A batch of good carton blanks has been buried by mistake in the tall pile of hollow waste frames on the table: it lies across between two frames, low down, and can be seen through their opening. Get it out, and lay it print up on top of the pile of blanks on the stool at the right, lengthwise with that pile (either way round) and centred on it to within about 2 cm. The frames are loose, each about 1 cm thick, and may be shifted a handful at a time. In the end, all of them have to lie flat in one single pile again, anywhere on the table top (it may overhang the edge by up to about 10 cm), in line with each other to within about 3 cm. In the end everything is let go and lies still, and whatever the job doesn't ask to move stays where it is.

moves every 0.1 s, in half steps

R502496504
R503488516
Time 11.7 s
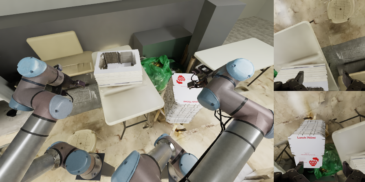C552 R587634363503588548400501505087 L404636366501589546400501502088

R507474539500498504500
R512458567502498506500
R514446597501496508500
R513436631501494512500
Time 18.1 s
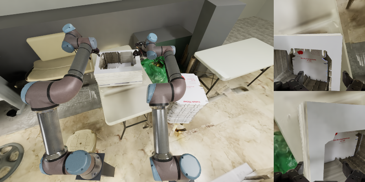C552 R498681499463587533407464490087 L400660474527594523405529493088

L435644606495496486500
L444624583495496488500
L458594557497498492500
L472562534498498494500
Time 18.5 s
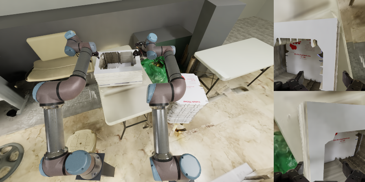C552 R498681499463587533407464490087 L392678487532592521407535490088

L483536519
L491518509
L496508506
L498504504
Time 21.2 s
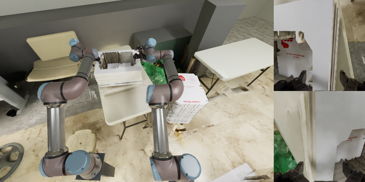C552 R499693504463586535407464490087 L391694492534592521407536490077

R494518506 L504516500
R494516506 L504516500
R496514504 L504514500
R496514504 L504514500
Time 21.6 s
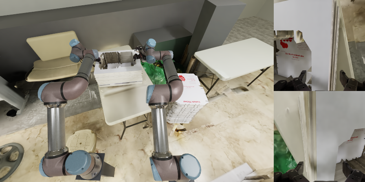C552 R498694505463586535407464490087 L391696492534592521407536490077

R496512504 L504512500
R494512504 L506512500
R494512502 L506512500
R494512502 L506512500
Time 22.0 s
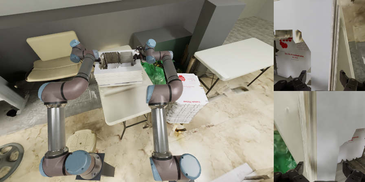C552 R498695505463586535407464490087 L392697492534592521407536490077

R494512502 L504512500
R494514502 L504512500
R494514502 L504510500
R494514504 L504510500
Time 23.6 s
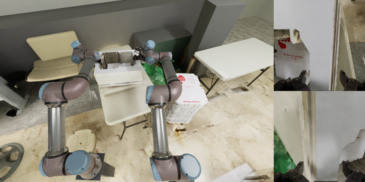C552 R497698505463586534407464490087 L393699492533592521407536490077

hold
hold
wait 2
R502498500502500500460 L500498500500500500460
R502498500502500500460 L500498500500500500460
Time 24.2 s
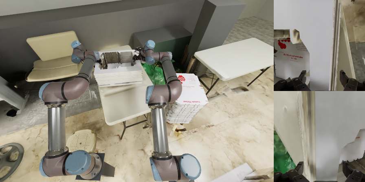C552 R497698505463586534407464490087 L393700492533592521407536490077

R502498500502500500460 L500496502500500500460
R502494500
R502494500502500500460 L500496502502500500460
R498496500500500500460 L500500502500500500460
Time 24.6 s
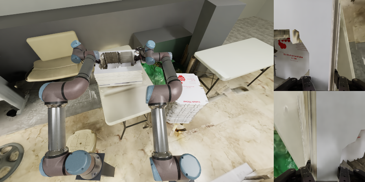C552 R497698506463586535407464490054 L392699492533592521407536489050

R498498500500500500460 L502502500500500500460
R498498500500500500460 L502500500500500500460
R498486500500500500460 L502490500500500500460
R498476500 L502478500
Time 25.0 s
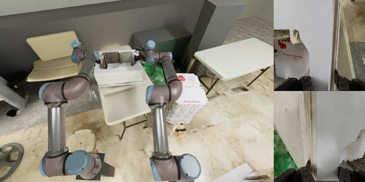C552 R497698505463586535407464490054 L392699492533592521407536489050

R498466500 L502468500
R498458500 L502460500
R498454500 L502454500
R498452500 L502452500
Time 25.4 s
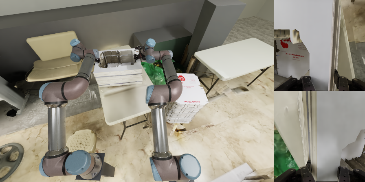C552 R497693505463586535407464490054 L392695493533592521407536489050

R498462502 L502462500
R498474502 L502472500
R498486502 L502484500
R498496502 L502492498
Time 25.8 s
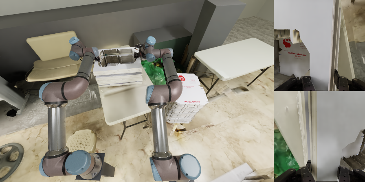C552 R497689505463586535407464490054 L392691493533592521407536489050

L502496498
L502498498
L502498498
R501502490 L505498488
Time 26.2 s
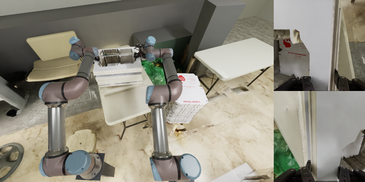C552 R497689506463586535407464490054 L392691493533592521407536489050

R505502478 L510498477
R508502470 L512498467
R512496463 L517496461
R515496461500498500490 L519498457
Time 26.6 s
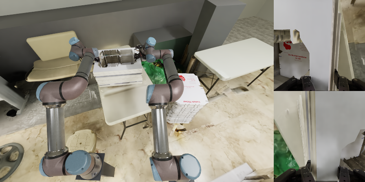C552 R498690503463586535407465490054 L393691489533592520407536489050

R515496459 L519500455
R515496457 L519500455502498500490
R515496457 L519500455
R515496457 L519500455
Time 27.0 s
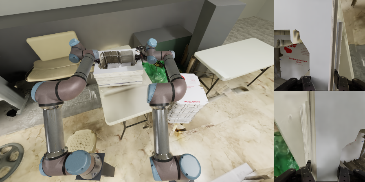C552 R500691498463586534407465490054 L395691483533592521407536489050

R515496457502498502490 L519498455
R515496457 L519498453
R515496457 L519498453
R515496457 L519500453
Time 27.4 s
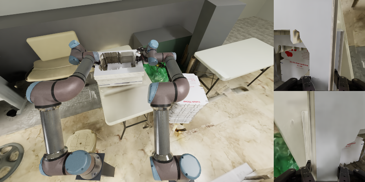C552 R502691494463586534407464489054 L397691479533592521407536488050

R515496457500498500490 L519500453
R515496457 L519500455500498500490
R515496455 L519500455
R515496455500496500490 L519500455
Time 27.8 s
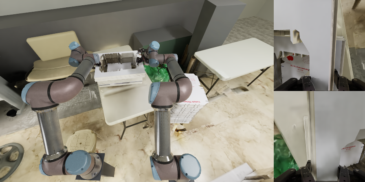C552 R504691488463586534407465489054 L399692472532592521407535488050

R515496455 L519500455
R515496457 L519500455
R515496457 L519502453
R515498457 L519502453502498498490
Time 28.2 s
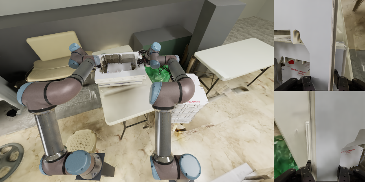C552 R505691484463587534407465488054 L401692467532592521407535487050

R515498457 L519502453
R515498457 L519502453
R515498457 L519500455
R515496455502498502490 L519500455
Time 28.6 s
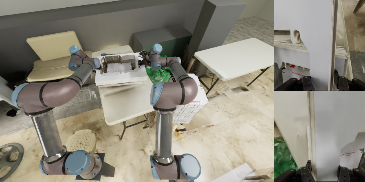C552 R507692478463586533407465488054 L403692461532592522408536487050

R515496455 L519500455
R515496455 L519500455500498500490
R515498457 L517500455
R515498457 L517502453
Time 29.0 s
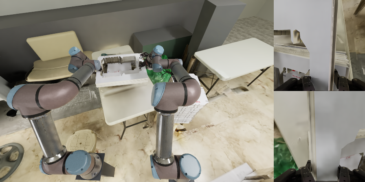C552 R509692473462586534408464487054 L405692456532592522408536486050

R515498457500498500490 L517502453
R515498457 L517502453
R515498457 L519502453
R515498457 L519502455
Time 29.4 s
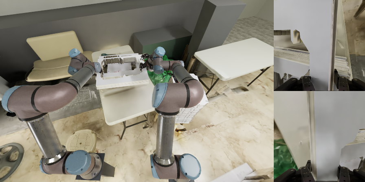C552 R511692468462586533408464486054 L407692450532592522408536486050

R515498455500498500490 L519502455502498500490
R515498455 L517502455
R515498455 L517500455
R515498455 L517500455
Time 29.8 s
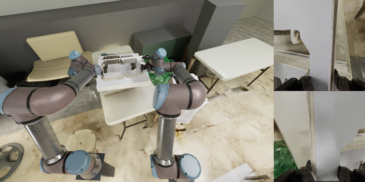C552 R513692463462586533408465486054 L409693444532592522408535485050

R515498455502498502490 L517500455
R515498457 L517502455
R515498457 L519502455500498500490
R515498457502498500490 L517502453
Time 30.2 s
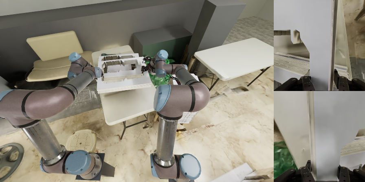C552 R515692458461586533408464485054 L411693439532592523408535485050

R515498457 L517502453
R515498455 L517502453
R515498455500498500490 L517502455
R515500455 L517502455
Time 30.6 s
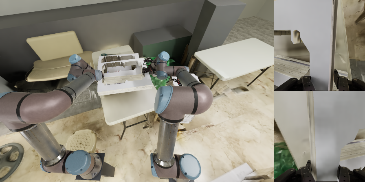C552 R517692453462586533408465485053 L413693433531592523408535484050

R515500455 L517502455500498498490
R515500455 L517502455
R515500455500498502490 L517502455
R515500455 L517502455
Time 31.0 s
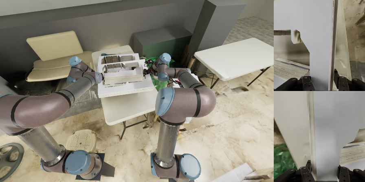C552 R518693448461586533408465484053 L415693427532592523408536483050

R515500457 L519502453
R515500457 L519502453502498500490
R515500457500498500490 L517502453
R515500455 L517502455
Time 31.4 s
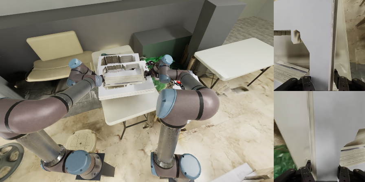C552 R520693443461586532408464484054 L417693422532592523408536483050

R515498455 L517502455
R515500455 L517502455
R515500455500498500490 L517502455
R515500455 L517502455500498500490
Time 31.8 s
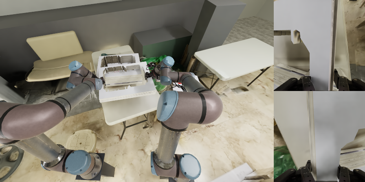C552 R522693439461586532408465483054 L419694417531592523408536483050

R515500455 L517502455
R515500455502498502490 L517502455
R515500455 L517502455
R515500455 L517502455
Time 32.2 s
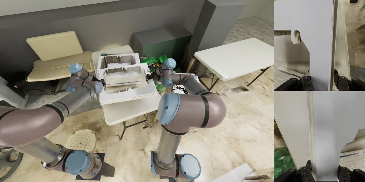C552 R524693433461586532408465482054 L421694411531592523408535482050

R515500457500498502490 L517502453
R515500457 L517502453500498500490
R515500457 L517502453
R515502455500498500490 L517504455
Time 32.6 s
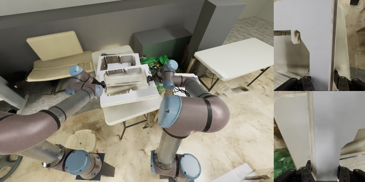C552 R526693428460586532408464482054 L423694405531592523408535481050

R515502455 L517504455
R515502455 L515504455502498500490
R515502455 L515502455
R515502455 L515502455
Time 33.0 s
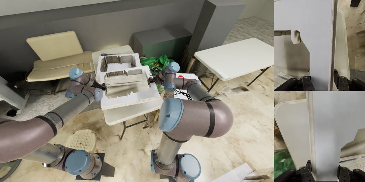C552 R528693423460586531408465481053 L425694399531592524408535481050

R515504455500498500490 L517504455
R515506455 L517508455500498498490
R515510455 L517510457
R513518459 L515518461
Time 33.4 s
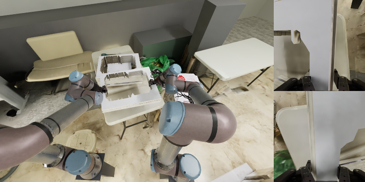C552 R529694419460586531408465481053 L427695394531592524409536480050

R512526465 L512526467
R510532469 L510532471
R508538476 L507538478
R505542482 L505542484
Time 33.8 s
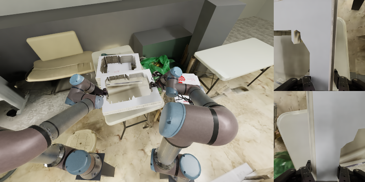C552 R531697415460586531408465480053 L428698390531592524409536480050

R503546488 L503544490
R503550492 L502548496
R502552494 L500550498
R500552494 L500552500
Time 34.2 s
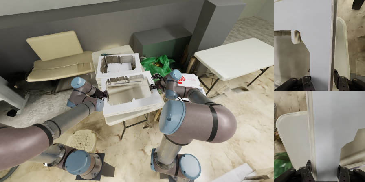C552 R531703414460586531408465480053 L429704389531592524409536480050

R500552494 L500552500
R500552494 L500552500
R500552496 L500552500
R500552496 L500552500
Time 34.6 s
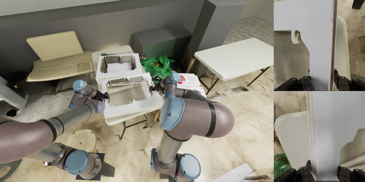C552 R531709414460586531408465480053 L429710389531592524409536480050

R500554496 L500552500
R500554496 L500552500
R500554496 L500552500
R500552496 L500552502
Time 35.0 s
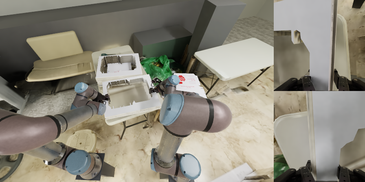C552 R531715414460586531408465480053 L429716389531592524409536480050

R500552496 L500552502
R500550494 L500550502
R500550494 L500548500
R500546494 L500546500
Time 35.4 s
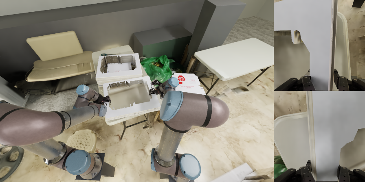C552 R531720414460586531408465480053 L429721389531592524409536480050

R500542494 L500540500
R500538496 L500538500
R500534496 L500534500
R500532496 L498532500
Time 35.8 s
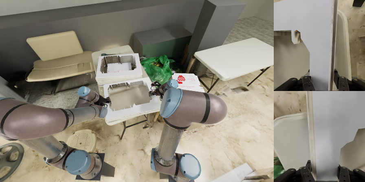C552 R531725414460586531408465480053 L429726389531592524409536480050

R500530496 L498528500
R500526494 L498526500
R500524494 L498524500
R500520494 L498520500
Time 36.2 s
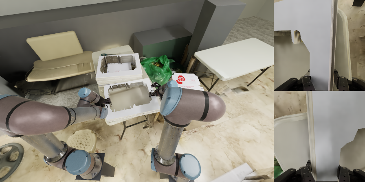C552 R531728414460586531408465480053 L429729389531592524409536480050

R500520496 L498518500
R500518496 L498518500
R500516496 L500516500
R500516496 L500516500
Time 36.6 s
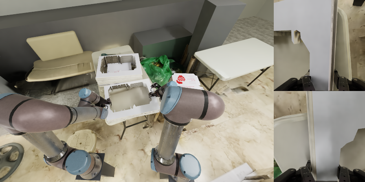C552 R531730414460586531408465480053 L429730389531592524409536480050

R500514494 L498514500
R500514494 L498514500
R500512494 L498512500
R500512494 L498512500
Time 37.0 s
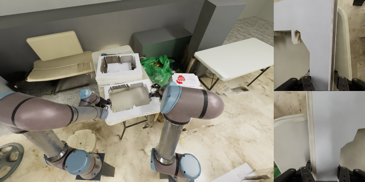C552 R531731414460586531408465480053 L429732389531592524409536480050

R500512496 L498512500
R500512496 L498510500
R500512496 L498510500
R498512496 L498510500
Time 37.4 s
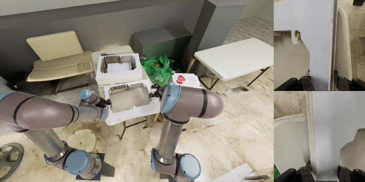C552 R531732414460586531409465480053 L429733389531592524409536480050

R500510494 L498510500
R500510494 L498512500
R498510494 L498512500
R498510494 L498512500
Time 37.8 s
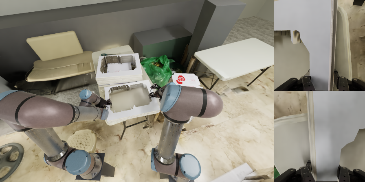C552 R531733414460586531408465480053 L429734389531592524409536480050

R500508494 L498508500
R500508494 L498506498
R500506494 L498504498
R500504494 L498504498
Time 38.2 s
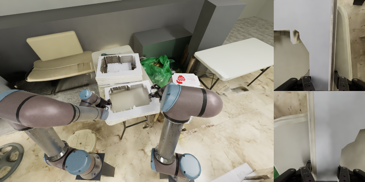C552 R531733414460586532408465480053 L429734389531592524409536480050

R500504494 L498504498
R500504496
R500502496
hold
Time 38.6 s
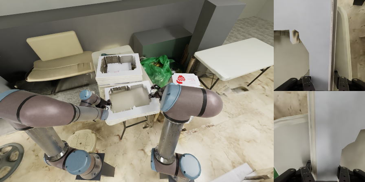C552 R531734414460586531409465480054 L429735389531592524409536480050

hold
R500500498500498500530 L500498502500498502527
R500500498500498500530 L500498502500498502527
R502490500500498500530 L498488500500498502527
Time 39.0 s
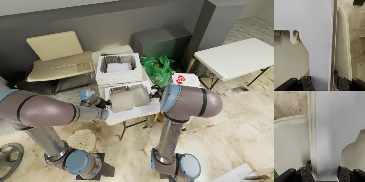C552 R531734414459586531409464480057 L429735389531592524409536480049

R506482500500500500530 L494476500500500500527
R510470505500500500522 L492466497500500500528
R512464507500500500507 L490460497500500500512
R514460507 L488458497
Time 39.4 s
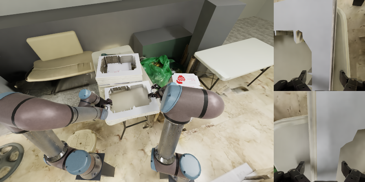C552 R531731413459586530409464480083 L428731389531592524409536479077

R514458507 L488456497
R514456507 L488456499
R514456507 L486454499
R514456507 L486454499
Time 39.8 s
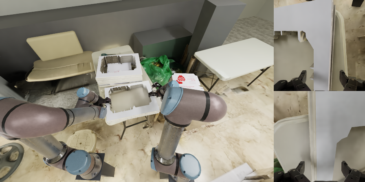C552 R533727413459586530409463480083 L426726389530592524409536479077

R514456507 L486454497
R512466507 L488458497
R508474507 L490464497
R506484506 L492468497
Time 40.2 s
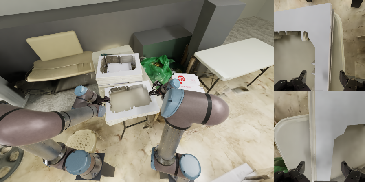C552 R534723414459586530409463480083 L425721388530592524409536479077

R504490506 L492474499
R504492506 L494478500
R504494504 L494480500
R504494504 L496482500
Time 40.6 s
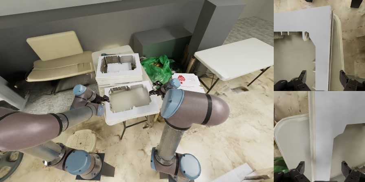C552 R534722414459586530409463480083 L424719388530592524409536479077

R504496502 L496482500
L496484500
L496486500
L496488500
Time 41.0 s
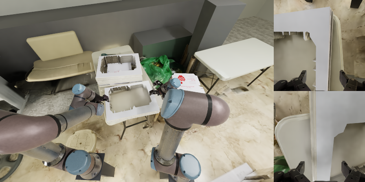C552 R534722414459586531409464480083 L424717388530592524409536479077

L496488500
L498490500
L498490500
L498490500
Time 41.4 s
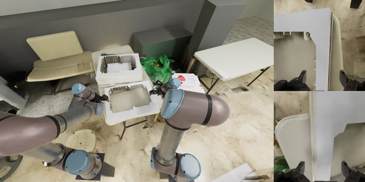C552 R534722414459586531409464480083 L423716388530592524409536479077

L498490500
L498490500
L498490500
L498490500
